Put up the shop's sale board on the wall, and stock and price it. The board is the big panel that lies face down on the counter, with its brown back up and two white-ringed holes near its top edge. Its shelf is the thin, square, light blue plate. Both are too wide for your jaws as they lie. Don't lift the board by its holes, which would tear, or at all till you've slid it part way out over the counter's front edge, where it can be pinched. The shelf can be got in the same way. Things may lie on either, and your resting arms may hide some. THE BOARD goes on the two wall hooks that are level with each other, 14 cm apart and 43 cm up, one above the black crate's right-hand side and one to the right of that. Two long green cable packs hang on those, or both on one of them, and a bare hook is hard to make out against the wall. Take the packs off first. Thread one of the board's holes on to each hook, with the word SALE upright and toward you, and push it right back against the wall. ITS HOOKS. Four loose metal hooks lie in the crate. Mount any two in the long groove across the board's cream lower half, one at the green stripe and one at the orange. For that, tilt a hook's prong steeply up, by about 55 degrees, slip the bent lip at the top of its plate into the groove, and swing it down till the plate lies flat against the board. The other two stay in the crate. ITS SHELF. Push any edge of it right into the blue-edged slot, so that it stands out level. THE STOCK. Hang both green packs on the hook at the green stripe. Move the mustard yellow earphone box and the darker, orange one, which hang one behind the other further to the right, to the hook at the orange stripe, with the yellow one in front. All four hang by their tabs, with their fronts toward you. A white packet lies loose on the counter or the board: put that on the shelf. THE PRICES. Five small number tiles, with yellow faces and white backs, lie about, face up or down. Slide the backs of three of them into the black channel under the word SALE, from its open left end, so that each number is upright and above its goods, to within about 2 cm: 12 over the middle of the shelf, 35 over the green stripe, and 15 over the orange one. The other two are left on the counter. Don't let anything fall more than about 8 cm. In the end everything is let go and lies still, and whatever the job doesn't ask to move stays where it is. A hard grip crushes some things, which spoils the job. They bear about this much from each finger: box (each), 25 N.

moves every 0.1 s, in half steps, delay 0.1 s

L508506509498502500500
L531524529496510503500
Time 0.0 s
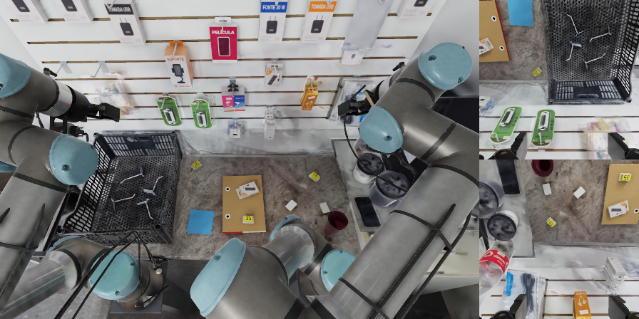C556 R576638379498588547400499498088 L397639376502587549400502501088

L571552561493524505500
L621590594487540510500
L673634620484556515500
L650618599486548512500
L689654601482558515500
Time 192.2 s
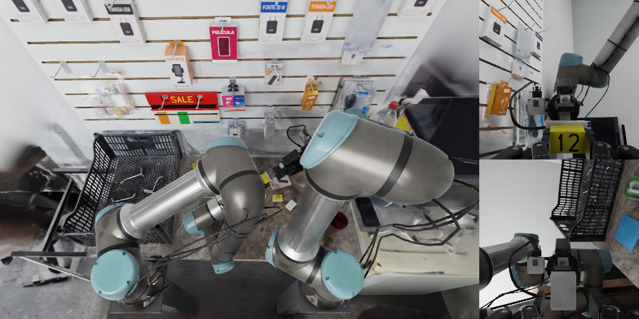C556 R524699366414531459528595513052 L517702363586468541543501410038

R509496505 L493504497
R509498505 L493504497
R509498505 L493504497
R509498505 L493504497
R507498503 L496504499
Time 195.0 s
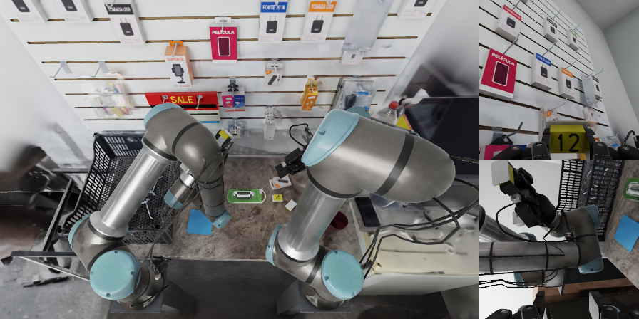C556 R526699367414531460528595513052 L478679398561443555571509431038

L309402570536460494490
L304404556536460496490
L301404546536460498490
L317412536535462500490
L356430521527470502490
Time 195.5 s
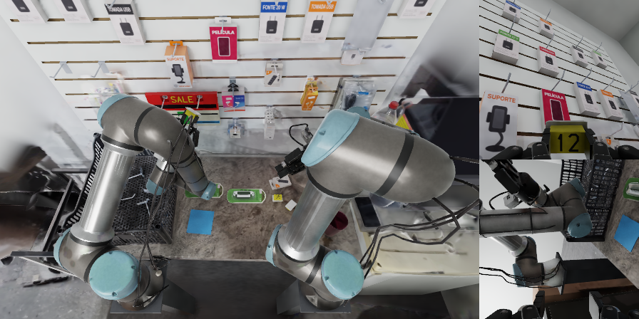C556 R526699367414531460528595513052 L449665409547431555585518450038

L405452511518480501490
L444470505511488502490
L472484501506494501490
L486490500
L494494499
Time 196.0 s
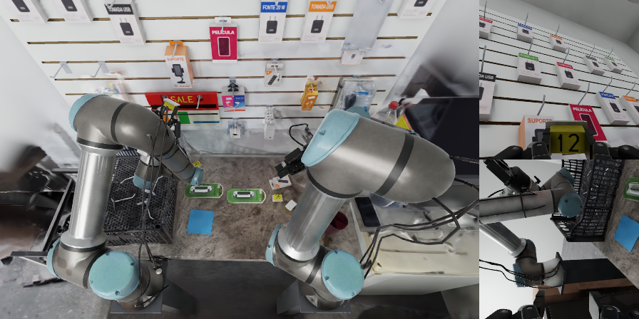C556 R526699367414531460528595513052 L434658411542427553589522461038

L496496501
L498496500
hold
hold
hold
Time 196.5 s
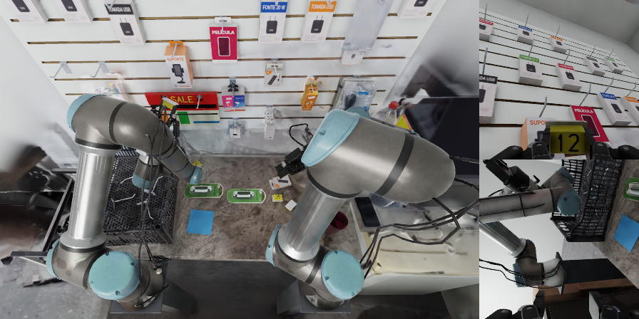C556 R526699367414531460528595513052 L434657411542426553589523461038

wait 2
L486504512492496501490
L446516541474484502490
L385538575448466504490
L321570598424448504490
L275600601408436507490
L312590575426448504490
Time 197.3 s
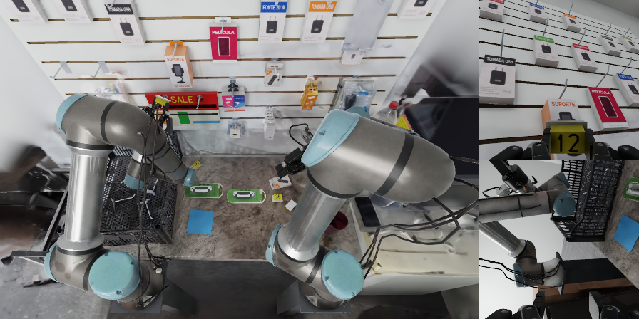C556 R526699367414531460528595513052 L423661419536438570593518468038

L314598552428450506490
L351586528444460503490
L393564515460472502490
L430542507474482502490
L462524502486490500490
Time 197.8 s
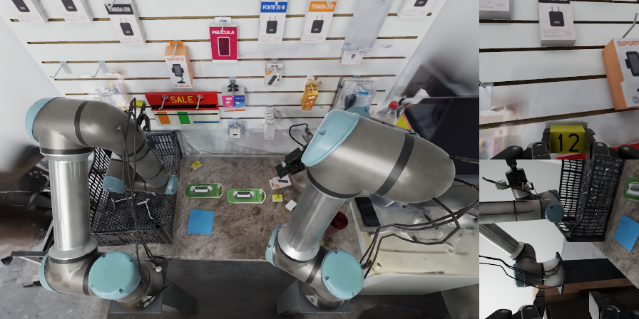C556 R526699367414531460528595513052 L397674427517467593598512486038

L480512501494494501490
L490506500
L494502499
L498502498
hold
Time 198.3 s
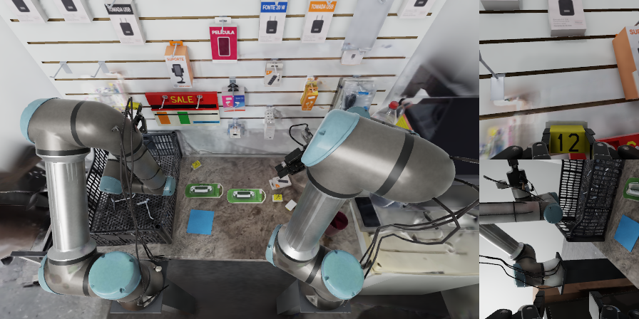C556 R526699367414531460528595513052 L394676428514471595599512489038

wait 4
L498514514493498497490
L492546548480494491490
L480588586465486485490
L470626616452480481490
L468644625448476480490
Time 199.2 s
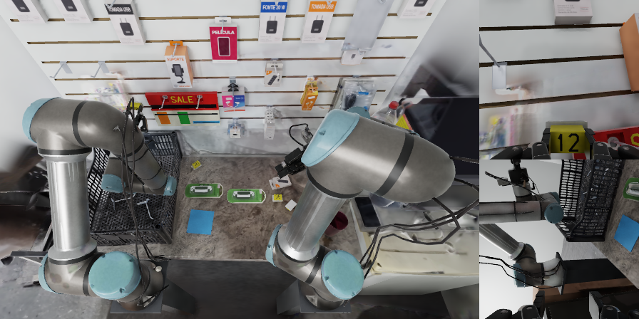C556 R526699367414531460528595513052 L392680432510477597599508491038

L471632606455478483490
L480596574468484489490
L487560545481490493490
L494532523489494496490
L498516511494496499490
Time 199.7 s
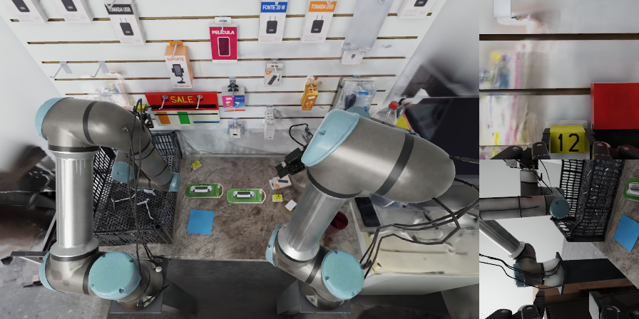C556 R526699367414531460528595513052 L389697446500497600600500500038

L499506506
L498502502
L500500502
hold
hold
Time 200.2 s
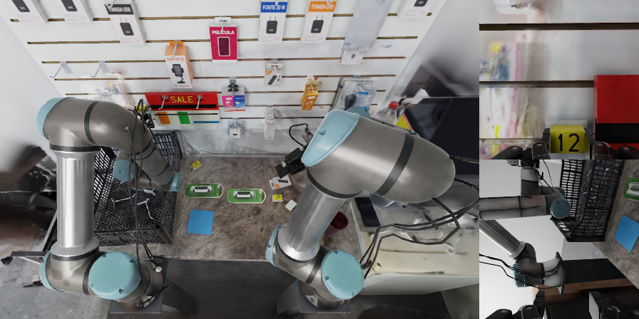C556 R526699367414531460528595513052 L388699447498500600600500502038

L500496500
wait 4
L502498500
L506498499
L508498499498500500490
L508498499
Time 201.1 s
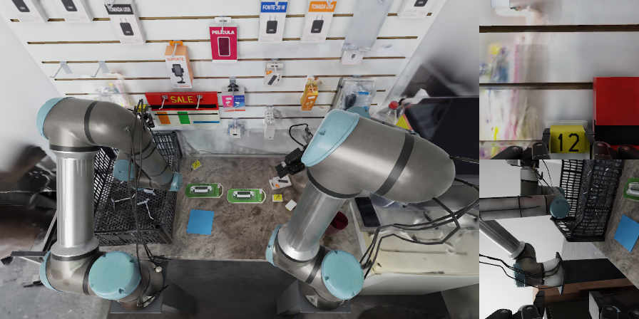C556 R526699367414531460528595513052 L389698447499499600600500501038

L510500500
L510502500
L510502500
L510502500
L508502501
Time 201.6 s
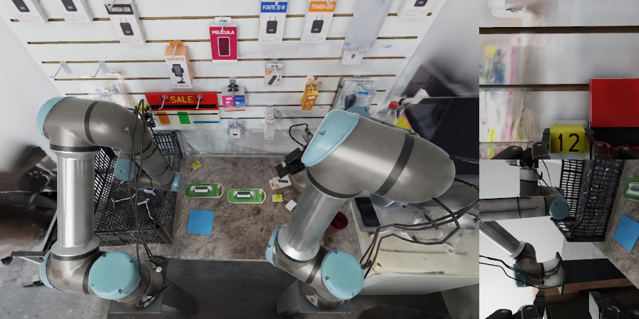C556 R526699367414531460528595513052 L390698447499500600600500501038

L506502501
L506502501
L506504501
L506504501
L508502501
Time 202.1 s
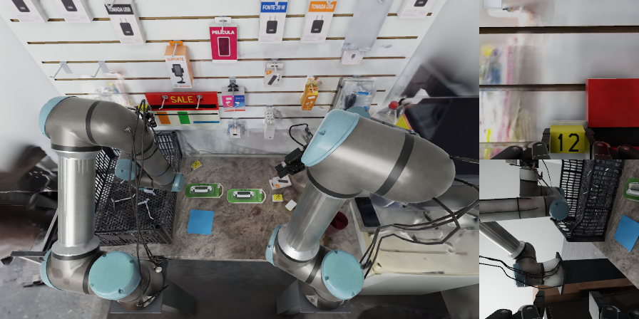C556 R526699367414531460528595513052 L391698447499500600600500501038

L506502501
L506502501
L506502501
L506502499
L506502499
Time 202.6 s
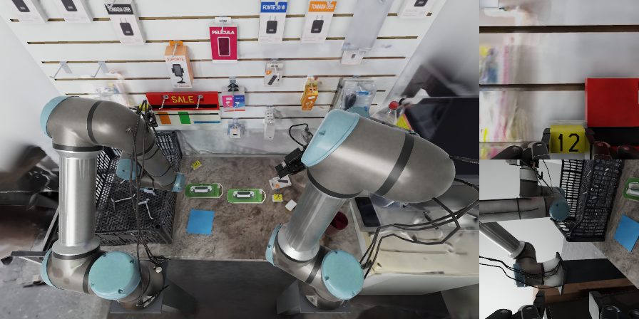C556 R526699367414531460528595513052 L392698447499500600600500501038

L506502499
L504500499
hold
hold
hold
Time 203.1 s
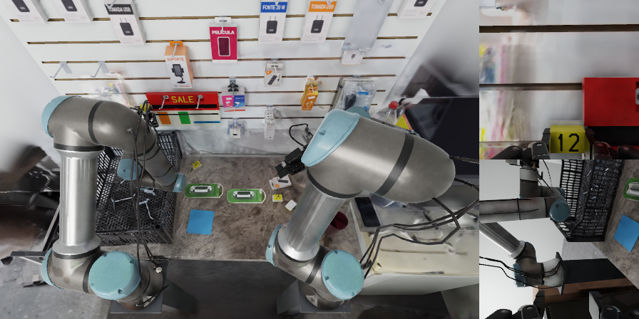C556 R526699367414531460528595513052 L393698447499500600600500501038

hold
L512500500
L524500500
L526500500
L535500500
L538500500
L536500500
L540500500
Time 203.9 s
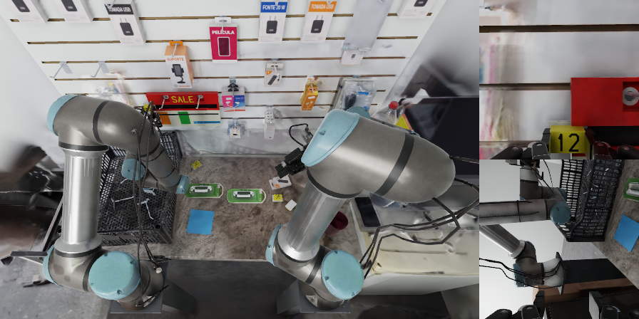C556 R526699367414531460528595513052 L398698447499500600600500501038

L542500499
L538500500
L540500500500500500514
L541500501500500500513
L545500501500500500513
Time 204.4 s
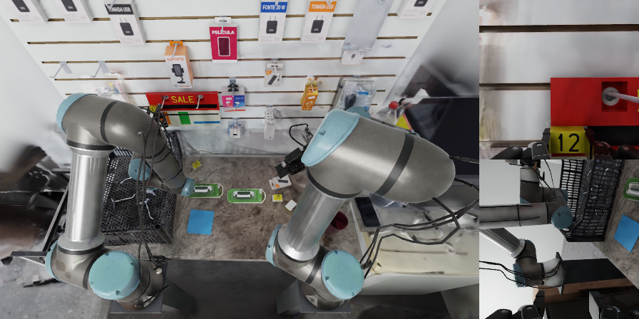C556 R526699367414531460528595513052 L403698447499500600600500501038

L536500500500500500513
L536500500500500500510
L538500500
L536500500
L539500502
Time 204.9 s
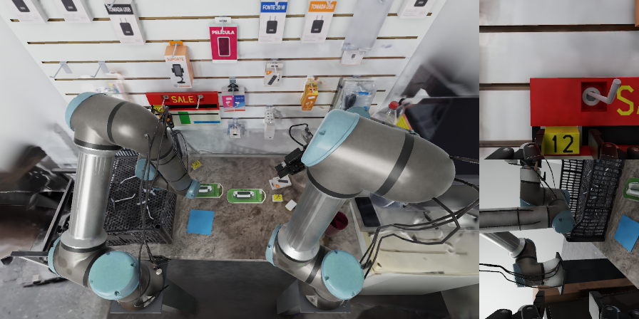C556 R526699367414531460528595513052 L409698447499500600600500501051

L543500501
L539500502
L541500501
L543500501
L539500502
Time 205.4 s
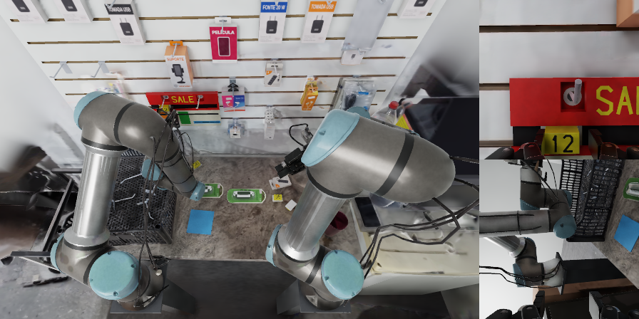C556 R526699367414531460528595513052 L415698447499500600600500501051

L541500501
L543500501
L539500502
L541500501
L543500501
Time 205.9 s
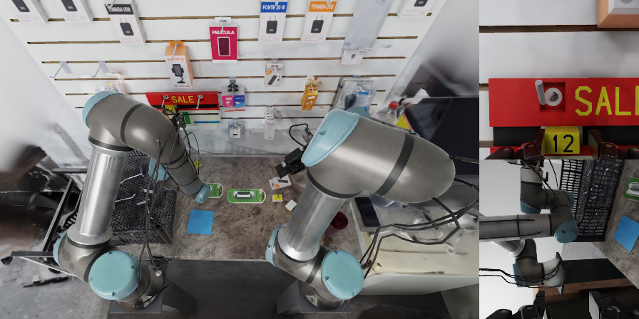C556 R526699367414531460528595513052 L422698448499500600600500501051

L539502502
L541502501
L543502501
L539502502
L541502501
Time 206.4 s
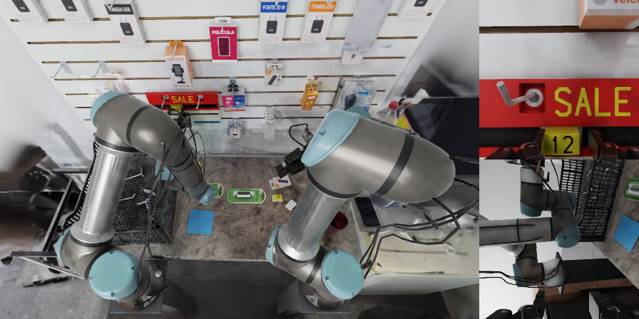C556 R526699367414531460528595513052 L428698448499500600600500501051

L543504501
L539504502
L541504501
L543504501
L539504502
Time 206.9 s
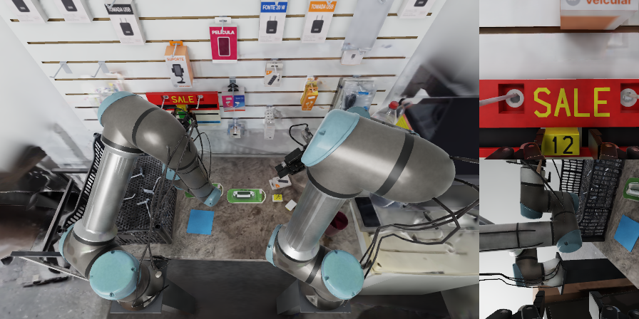C556 R526699367414531460528595513052 L433698448499500600600500501051

L541504501
L543504501
L539504502
L541504501
L543504501
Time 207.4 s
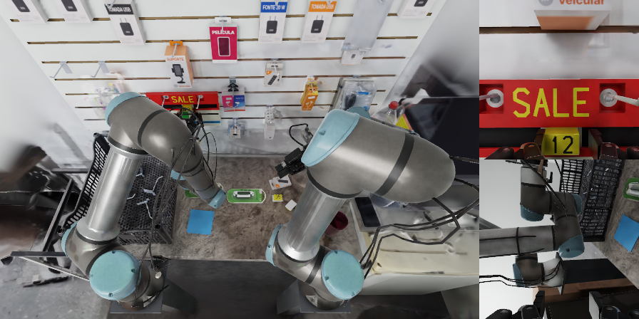C556 R526699367414531460528595513052 L439698448499500600600500501051

L539504502
L541504501
L543504501
L539504502
L539504502
